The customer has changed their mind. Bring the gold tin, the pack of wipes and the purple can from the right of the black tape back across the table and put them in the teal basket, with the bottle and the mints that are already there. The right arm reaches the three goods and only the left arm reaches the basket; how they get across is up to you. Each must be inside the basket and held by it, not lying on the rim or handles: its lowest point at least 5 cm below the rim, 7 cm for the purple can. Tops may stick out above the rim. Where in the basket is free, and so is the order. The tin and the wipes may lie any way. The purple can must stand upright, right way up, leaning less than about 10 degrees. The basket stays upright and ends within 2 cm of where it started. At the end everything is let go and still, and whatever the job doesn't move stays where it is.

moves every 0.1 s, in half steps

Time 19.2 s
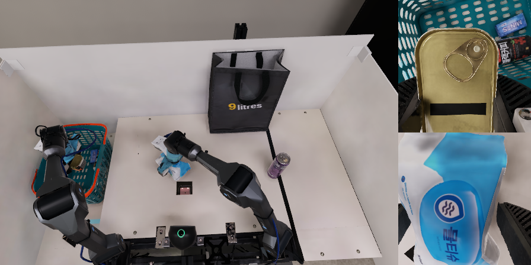C557 R465727353485598510562501579084 L362711349476597506519499598053

R453546497501496496490 L374588501500462500490
R487546505499500494490 L409618506499472502490
R500538514499502494490 L436636510499482502490
R498514518 L465646513499492502490
R500506517 L483654508
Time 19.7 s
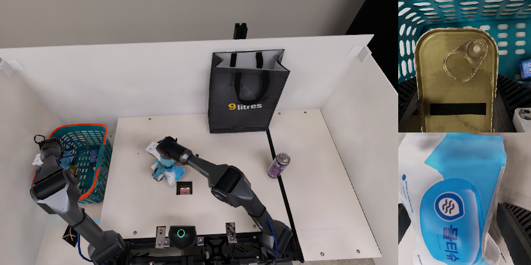C557 R460734352488599508560501580084 L348739348477597497502503600053

R504506512 L491654506500498500490
R507506512 L493650507
R507506512 L493620510
R507506512 L493594510506500502490
R505506511 L493566510506500502490
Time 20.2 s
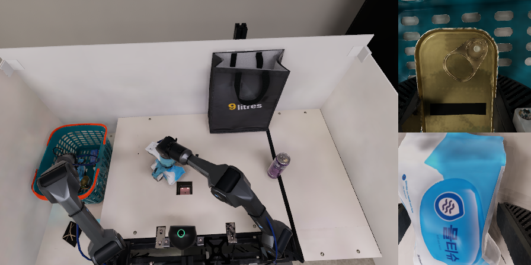C557 R460735352488599508560501580084 L349767348479598496501504600053

R506506509 L492550509
R506506506 L493526507
R506506506 L494508506
R506506506 L496506502
R505504503 L497506501
